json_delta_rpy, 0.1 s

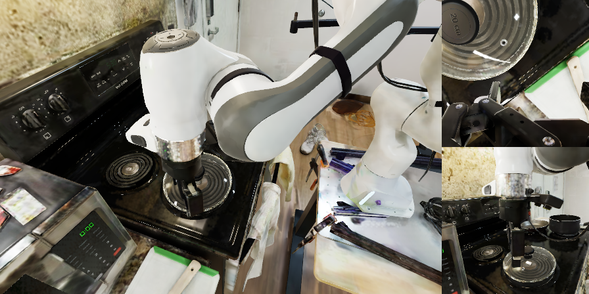R 499 357 178, 6 4 -100, -73 69 -2, 88. Camera 332 580 608, 24 -67 -70, -94 -33 0

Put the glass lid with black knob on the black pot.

{"arm": {"position": {"x": 5.5, "y": -18.9, "z": -4.7}, "rotation": {"roll": -0.9, "pitch": 0.3, "yaw": -2.0}}}
